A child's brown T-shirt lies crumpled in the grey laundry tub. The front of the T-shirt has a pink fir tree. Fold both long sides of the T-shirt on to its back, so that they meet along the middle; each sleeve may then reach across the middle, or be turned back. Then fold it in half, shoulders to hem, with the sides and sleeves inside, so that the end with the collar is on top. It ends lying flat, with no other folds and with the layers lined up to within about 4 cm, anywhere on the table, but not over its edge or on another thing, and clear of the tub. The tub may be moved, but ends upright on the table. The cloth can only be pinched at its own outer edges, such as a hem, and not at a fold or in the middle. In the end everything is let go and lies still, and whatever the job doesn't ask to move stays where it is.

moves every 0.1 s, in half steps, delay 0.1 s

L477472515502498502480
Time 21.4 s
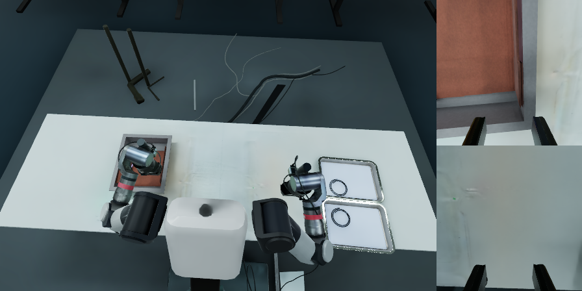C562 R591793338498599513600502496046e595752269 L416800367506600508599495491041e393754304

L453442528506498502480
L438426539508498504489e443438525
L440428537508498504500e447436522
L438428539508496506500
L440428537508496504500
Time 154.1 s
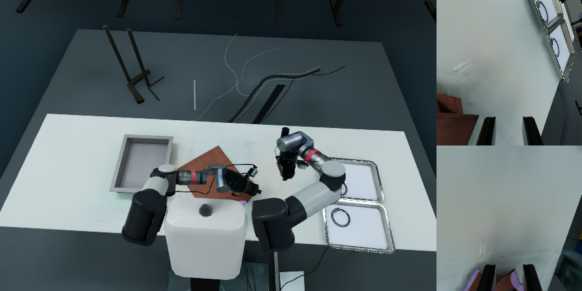C562 R588796358504594466511466407025e607709325 L557810345578563495551433447025e445754340

hold
hold
L492504506500498502500e494500500
L473510519500496506500e482496507
L444516539499494512500e465490514
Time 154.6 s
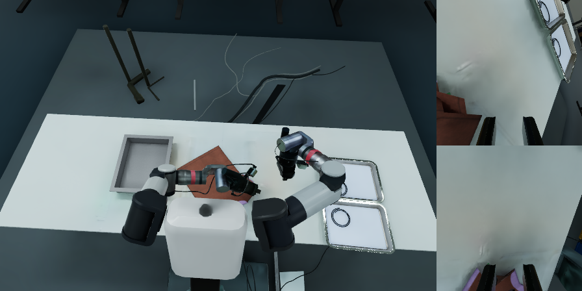C562 R588796358504594466511466407025e607709325 L553812348575566497555435448025e440752341

L413522558499492518500e449482520
L387522571499490522500e433474523
L363520580499486526500e421464524
L344514583497484530500e413456522
L328504582495484532500e407446516
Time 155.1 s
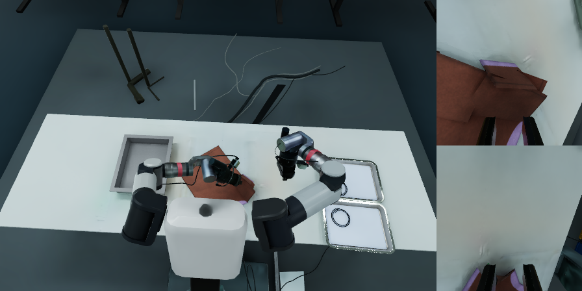C562 R588796358504594466511466407025e607709325 L524817364560580502572447455025e425745345

L315490576495482532500e400436510
L307476567497480532500e398426503
L302464553496480534500e400420493
L305452537494480534500e407416482
L313440524495480530500e413412474
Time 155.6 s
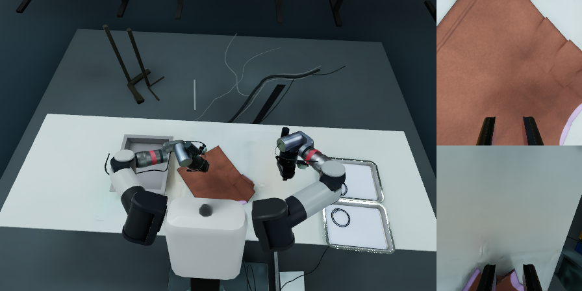C562 R588796358504594466511466407025e607709325 L469810380530595505592473473025e399725343

L324434510495480528500e420412466
L338430495493480528500e432416459
L357430484493482524500e444424456
L379434479495484520500e454430456
L399440477495486518500e464440458
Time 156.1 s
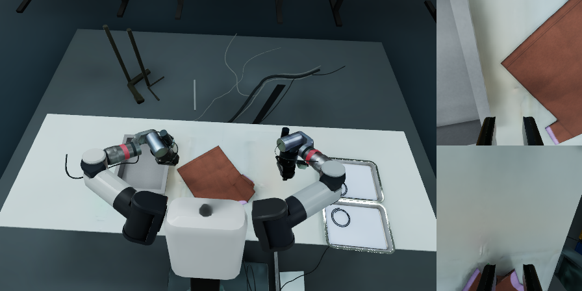C562 R588796358504594466511466407025e607709325 L433794377508600503599492488025e384708335

L421450476495488514500e474452465
L445462480496492510500e483464473
L469478487498496506500e491480484
L490492494e498492494
hold
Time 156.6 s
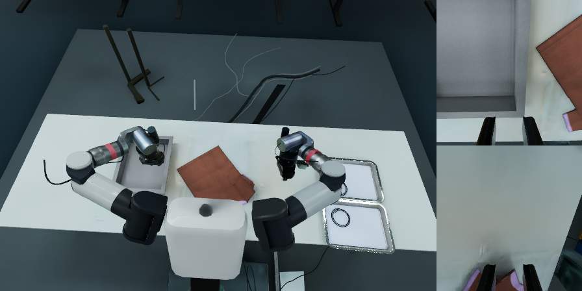C562 R588796358504594466511466407025e606709325 L420786373500600500600500495025e379699329

hold
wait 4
R496504502500496500500e496504504
R478520505500486500500e489514515
R452542510500470502500e475530527
R425558515502456504500e460542540
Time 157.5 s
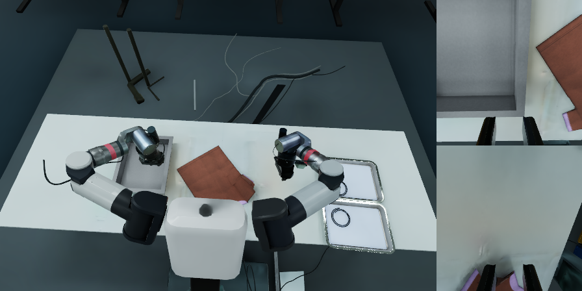C562 R585800359507594467521466408025e603713328 L421786373500600500600500495025e379698329

R399568517504444506500e446550548
R375576516504432508500e430556553
R352578513506422510500e414560556
R332574508511416514500e402558552
R316564496513410515500e392554545
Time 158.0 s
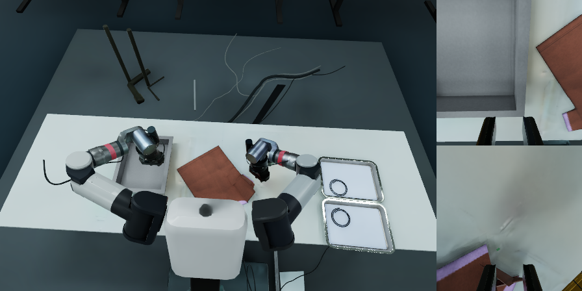C562 R552820363517597481573475437025e585726340 L421786373500600500600500495025e379698329

R303554485515406515500e382550537
R294542469515404517500e375544530
R298530455517406517500e375534518
R307518443517412519500e382528507
R325508432517420519500e392520499
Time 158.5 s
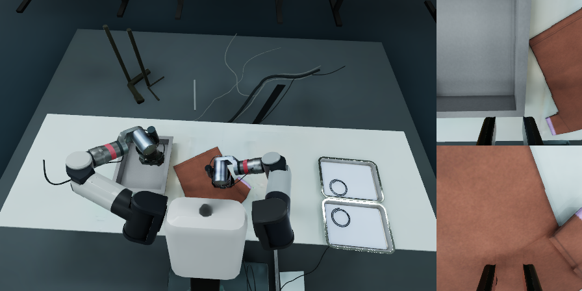C562 R497830354504599510598494518025e555736346 L421786373500600500600500495025e379698329

R349500429515430517500e406514492
R377494431513440513500e421510490
R411492446510456510500e442506491
R448496464506474506500e466502494
R479498487502490502500e486500497
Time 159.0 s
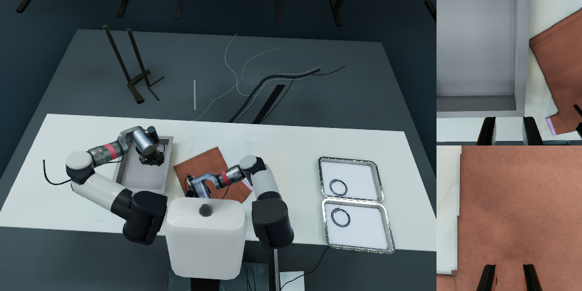C562 R474829341489598517584500555025e539739345 L421786373500600500600500495025e379698329

R496500498
hold
hold
hold
hold
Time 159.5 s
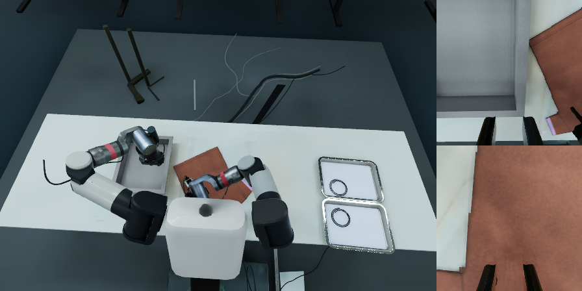C562 R474829341489598517583500555025e538739344 L421786373500600500600500495025e379698329

hold
R472498495494506510500e500508494
R426494491485520527500e497526482
R417492490483524529500e495530478
R458496494491514514500e497516488
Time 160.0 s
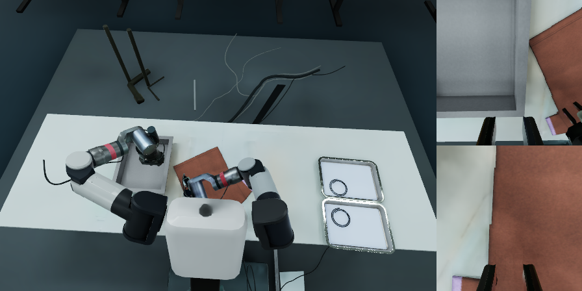C562 R462828340477597512588515546025e537741343 L421786373500600500600500495025e379698329

R490500498
hold
hold
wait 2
R498508496e500506496
R496526496e495516486
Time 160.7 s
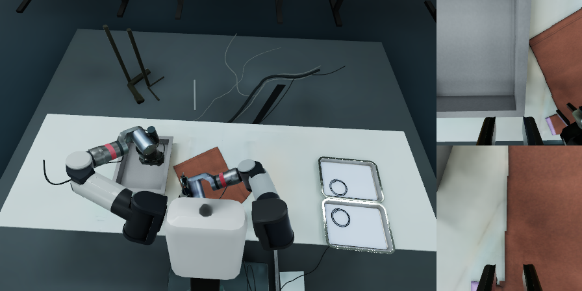C562 R461828339476596511588517544025e537744341 L421786373500600500600500495025e379698329

R496530496e493518484
R500518496e498510492
R500504498
hold
hold
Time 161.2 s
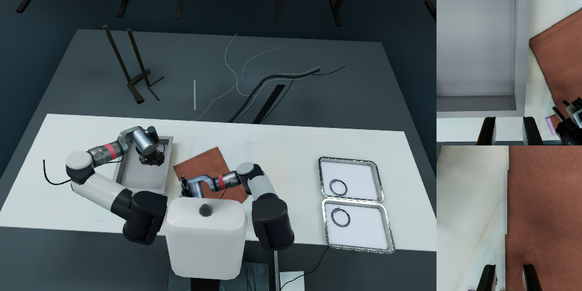C562 R460832339476596511588517544025e536746339 L421786373500600500600500495025e379698329

hold
R500500500500498500475
R500500500500498500475
R500500500500500500488
R502502502500500500489
R500500502500500500489
R500500502
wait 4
R508498494e508500502
R525494479e522500505
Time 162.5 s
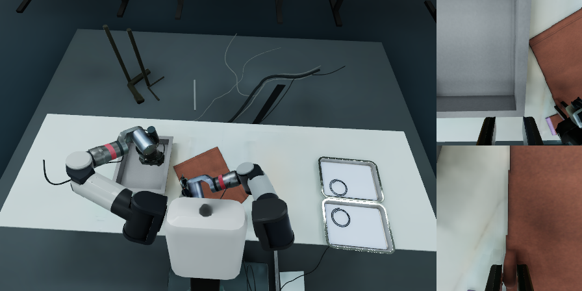C562 R461832338476596511588517544012e538746340 L421786373500600500600500495025e379698329

R544490462e538500508
R556486451e546500508
R554484452e544498506
R538488464e530498505
R517494483e514500501
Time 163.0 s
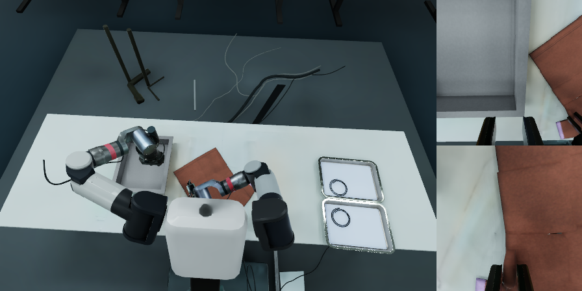C562 R472828329476596511588517544012e545745341 L421786373500600500600500495025e379698329

R504500496
hold
hold
hold
R502488500498492504490
R504476502498482506490
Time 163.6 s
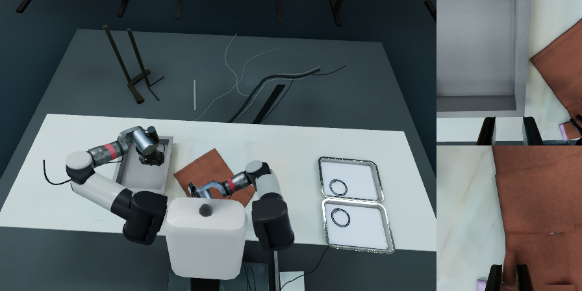C562 R473827328474596509586519548012e548743343 L421786373500600500600500495025e379698329

R504470506498480506490
R502470506496480506490
R529446523493488512490
R556422542489498517490
R569414555487502519490
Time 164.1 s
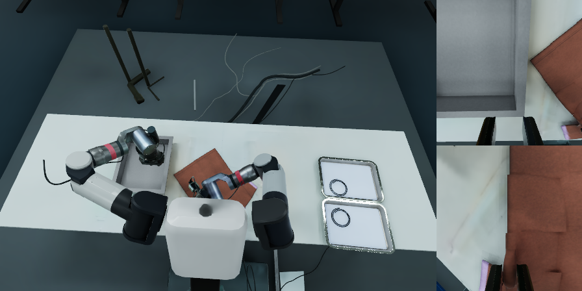C562 R480813333463593498577532556012e560733347 L421786373500600500600500495025e379698329

R564412551487502521490
R540448534494502510490
R513484513
R498498496
hold
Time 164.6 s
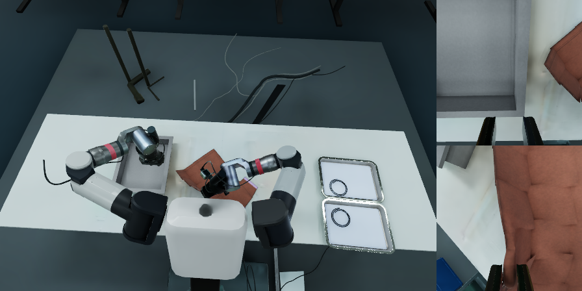C562 R487805339457590495575538553012e575723348 L421786373500600500600500495025e379698329

hold
hold
R500502498e502502498
R504506500496498500490e506506496
R508514504494498502490e512514489
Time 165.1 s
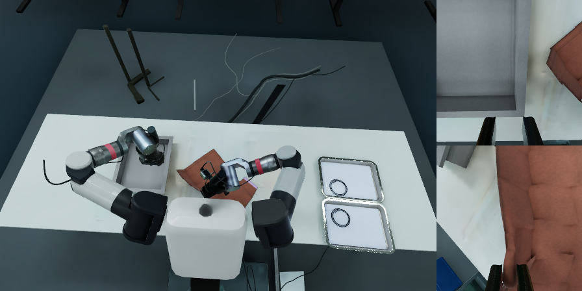C562 R487805338457590493574539554012e575724347 L421786373500600500600500495025e379698329

R513520511492500504490e517520485
R517524513490500504490e521524481
R519526515490500504490e523526477
R521530517490500506490e525528475
R525532519490502510490e527528471
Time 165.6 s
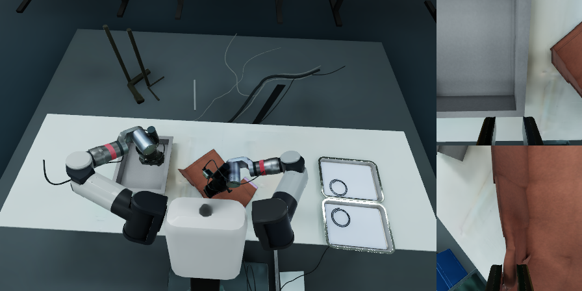C562 R491812341452586484570548553012e580730342 L421786373500600500600500495025e379698329

R527530523490504510490e529528469
R531530523492506510490e527526469
R531528523494508510490e525522469
R531528523496508510490e523518473
R527522521498506508490e517516477
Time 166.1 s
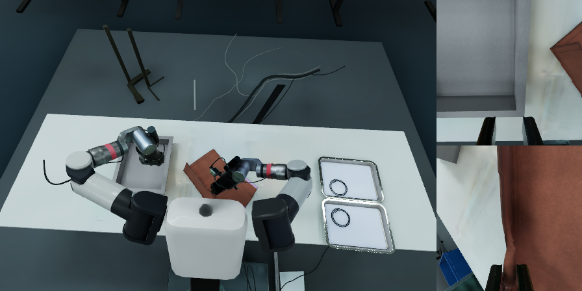C562 R497818346443580482566557549012e586735336 L421786373500600500600500495025e379698329

R523518517500506506490e513512481
R514512509e509506488
R508506506e504502496
R504502504
R504500504
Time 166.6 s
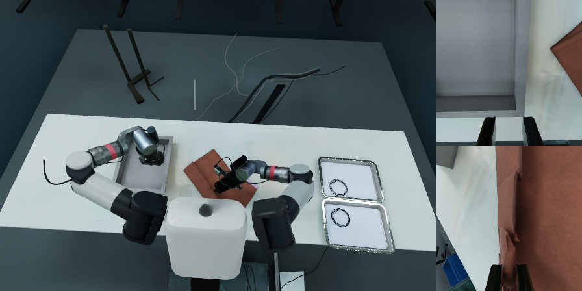C562 R499820348441579483565559547012e588737333 L421786373500600500600500495025e379698329

R504500504
R504500502
hold
hold
R500498500500500500515
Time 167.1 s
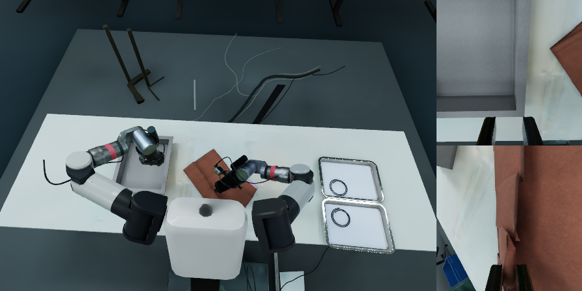C562 R500820348441579483566559547012e588736333 L421786373500600500600500495025e379698329

R500496500500500500515
R500488500500500500511
R500480502
R500456502
R500438502
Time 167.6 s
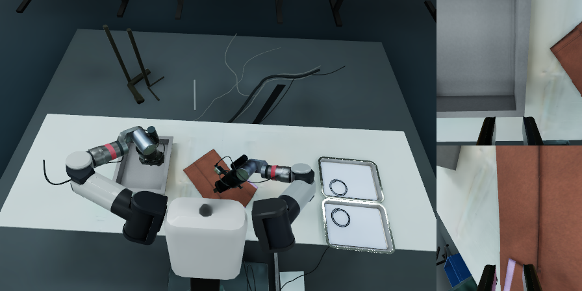C562 R500815347441579483566559546025e589734333 L421786373500600500600500495025e379698329

R500458504
R500488504
hold
hold
hold
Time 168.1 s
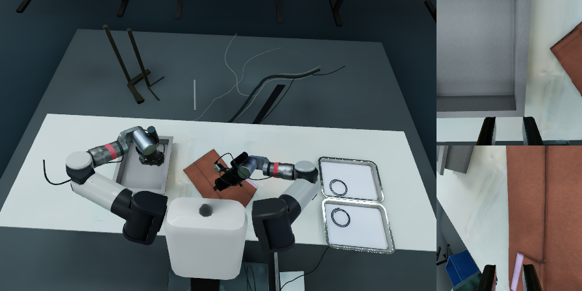C562 R501811348442580483566558547025e588731336 L421786373500600500600500495025e379698329

hold
R514518507502498490500e492500508
R549560530508492464500e471498525
R593594566517488437500e446498542
R623590601525488423500e432494549
R625560612529492427500e434490543
R584524586524496449500e453490528
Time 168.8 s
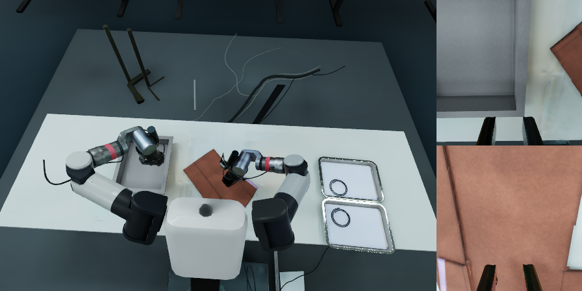C562 R525829367491599496581510558025e581730342 L421786373500600500600500495025e379698329

R534506539509498480500e479496513
R502500508
hold
hold
hold
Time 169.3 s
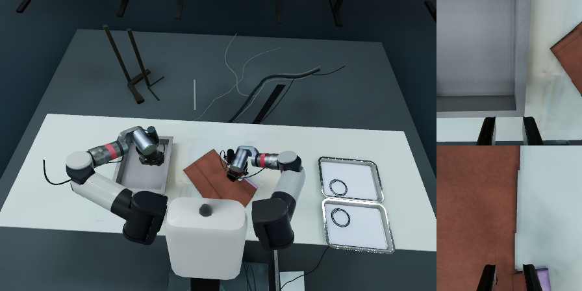C562 R529829371500600500581500559025e575730345 L421786373500600500600500495025e379698329

R496510502e492506500
R490526510e478518501
R491530512e476522499
R494518504e486514499
R498504500
hold
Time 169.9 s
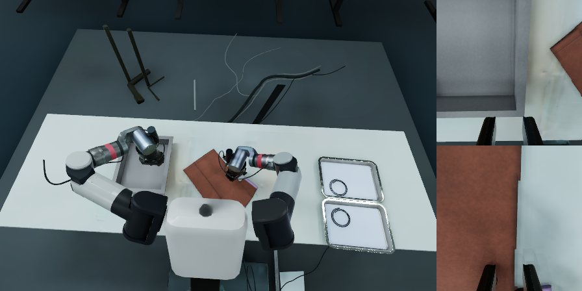C562 R528834374500600500581500559025e572732345 L421786373500600500600500495025e379698329

hold
hold
R498500498500500500475
R498500498500500500475
R500500500500500500489
R500500500500500500489
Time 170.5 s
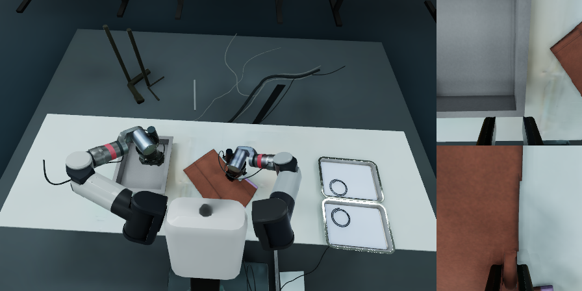C562 R528834374500600500581500559012e572732345 L421786373500600500600500495025e379698329

R500500500500500500489
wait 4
R504500506e500500500
R515498519502500498490e500498500
R532496537502500496490e500498502
R546492550500500494490e500496502
R559488561e500494502
R565484567500502496490e500494504
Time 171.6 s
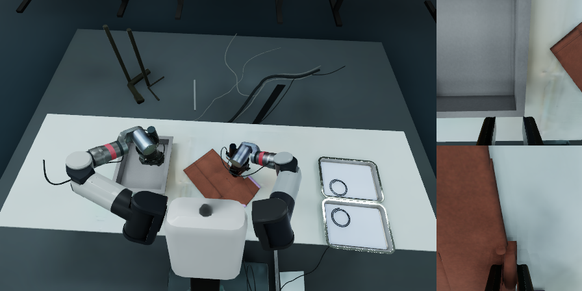C562 R536832382503600499580498560012e572732345 L421786373500600500600500495025e379698329

R575480569e500492504
R577476567e500492504
R579474561e500492504
R576472553500504502490e500492504
R570474543e500492504
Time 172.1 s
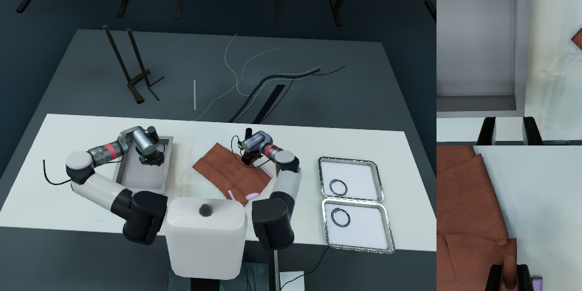C562 R555827398503600499580498561012e572730346 L421786373500600500600500495025e379698329

R562474535502504504490e500492504
R549478528e502494502
R541482520502502504490e500496502
R523490511e500498502
R508494506e498498502
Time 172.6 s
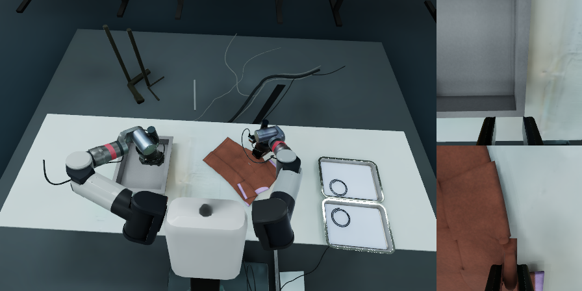C562 R566823403500600500580500560012e573729346 L421786373500600500600500495025e379698329

R502496504
R502498502
R502498502
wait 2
R500498500504492496490
R496500496508484492490
R494500492510480490490
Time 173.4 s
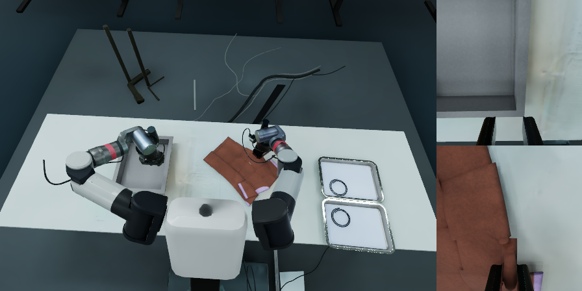C562 R566822404503600503577496563012e575727346 L421786373500600500600500495025e379698329

R496500492509478488490
R479470477513486483490
R475464475511496487490
R462444466517496483490
R458428452523500475490
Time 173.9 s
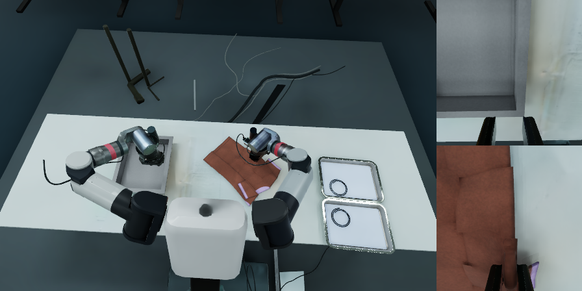C562 R562816398517597515571477567012e583720344 L421786373500600500600500495025e379698329

R435414445525494475490
R465448468515496485490
R488486493504496496490
R504500502
hold
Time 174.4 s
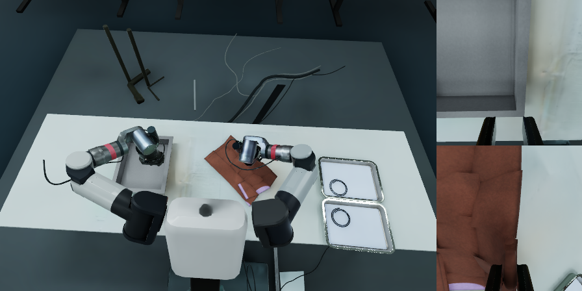C562 R554805391527593526566462565012e585714345 L421786373500600500600500495025e379698329

hold
R496512492502500496490e492510502
R485542473505500486490e468538509
R466570451511500477490e443568513
R445578440517498477490e426584507
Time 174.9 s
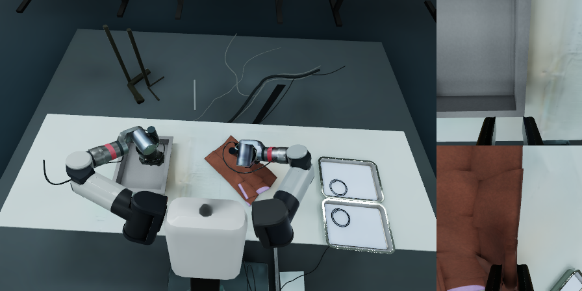C562 R550813386538587533562450561012e578721346 L421786373500600500600500495025e379698329

R440562447521496483490e428578501
R452538462516494491490e450552496
R477516483506496498490e480522497
R496504498
hold
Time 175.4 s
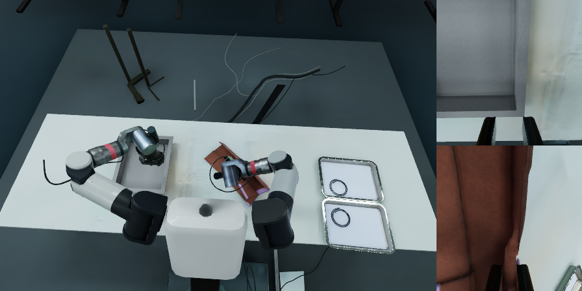C562 R542820380542581541557441557012e569731346 L421786373500600500600500495025e379698329

hold
hold
hold
hold
R500498500500500500515
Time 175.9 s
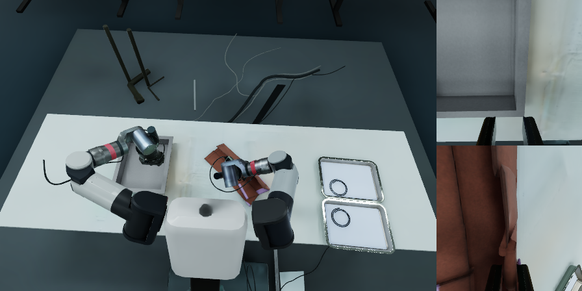C562 R543820380542581541557441557012e569731346 L421786373500600500600500495025e379698329

R500496500500500500515
R500486500500500500511
R500478500
R500456502
R500438500
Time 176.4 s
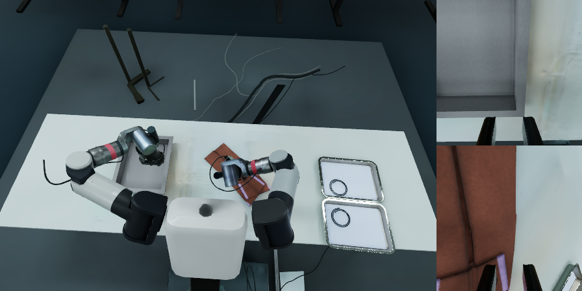C562 R542814379542581541557441557025e570729347 L421786373500600500600500495025e379698329

R500456504
R500486502
hold
hold
hold
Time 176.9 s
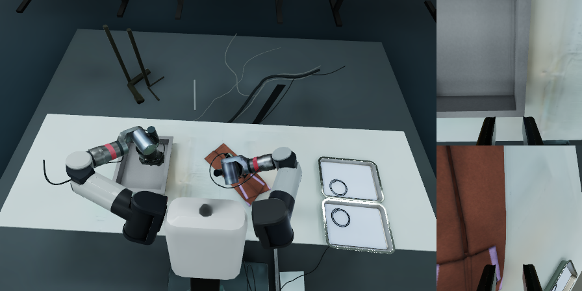C562 R542810380542581541557441557025e572726347 L421786373500600500600500495025e379698329

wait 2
R506506492498506504500e506502498
R515526467493520514500e524506489
R523548437485540529500e545510476
R530562409480558539500e564512463
R533562392476576545500e578510452
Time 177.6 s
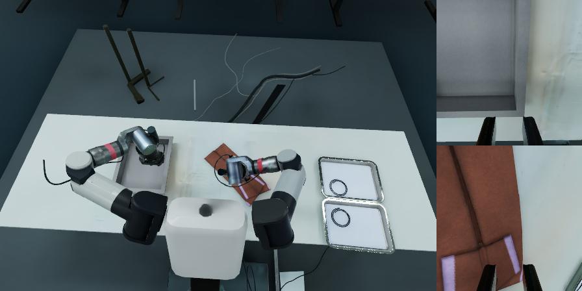C562 R547820365531593518585464538025e582727341 L421786373500600500600500495025e379698329

R529552383474588545500e583506442
R521536387476594541500e581498436
R513522397478594537500e575492435
R510508415481590531500e567486437
R507498438483578523500e554484444
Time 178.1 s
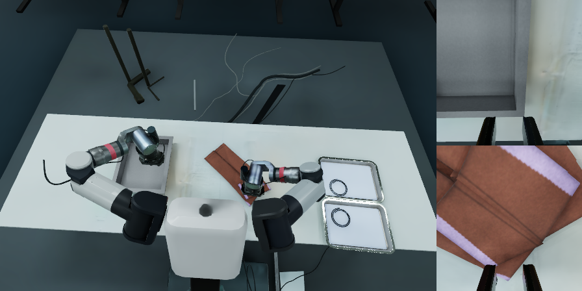C562 R551827339497599486592497462025e599726328 L421786373500600500600500495025e379698329

R504494458487560517500e538486456
R503496478492536510500e523490475
R502498492498514504500e510496490
hold
hold
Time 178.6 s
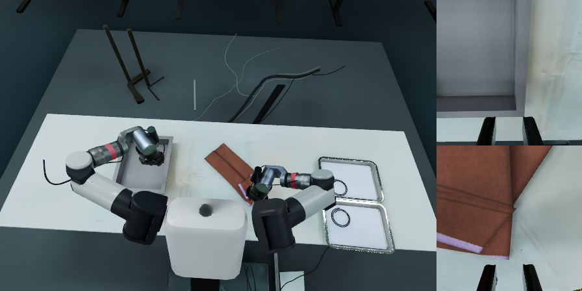C562 R551826335488598483582500442025e605725322 L421786373500600500600500495025e379698329

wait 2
R498510500e496508502
R494526500e488518505
R492532496e486524507
R494518496e492514502
R498504498
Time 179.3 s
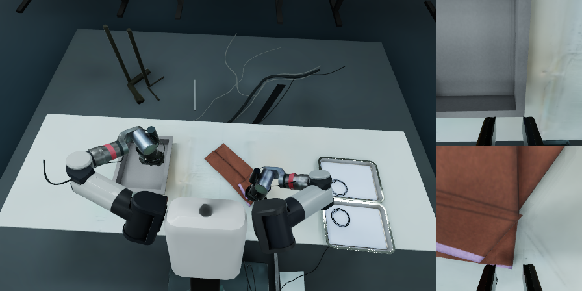C562 R550831335488598483581500442025e603727322 L421786373500600500600500495025e379698329

hold
hold
hold
R500502500500500500475
R500502500500500500475
R500500500500500500488
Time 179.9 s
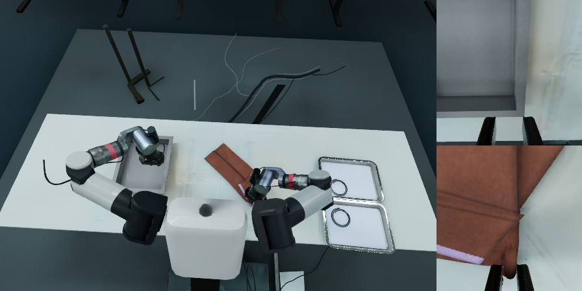C562 R550831335488598483581500442011e603727322 L421786373500600500600500495025e379698329

R500500500500500500490
R500500500500500500490
R500500500500500500490
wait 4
R509468488496500502490
R519436477492502506490
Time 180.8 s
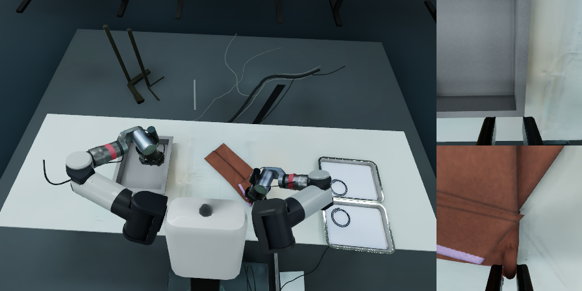C562 R550829333487597482581500442011e605725321 L421786373500600500600500495025e379698329

R527422477490504506490
R527422477490504508490
R517454487496502504490
R508486500
hold
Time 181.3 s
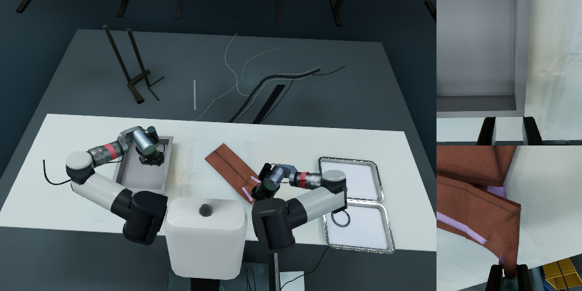C562 R555815329482596477580501440011e611713317 L421786373500600500600500495025e379698329

hold
R510498496500498500490e504492496
R537490478496496498490e511476485
R572482455492496494490e521452469
R597470438490496492490e524430455
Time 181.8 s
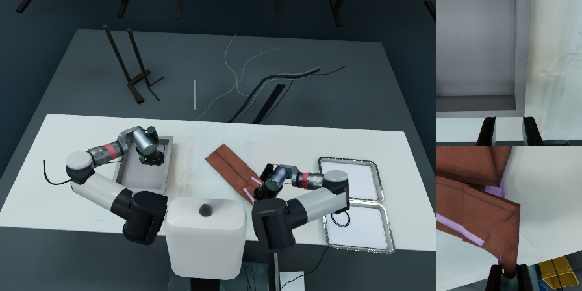C562 R562813325484595474582498443011e612707313 L421786373500600500600500495025e379698329

R609458421488498493490e523416441
R610446409486502495490e519406427
R600438399488506497490e508400420
R584434398490510498490e498400414
R564434403494512500490e486408413
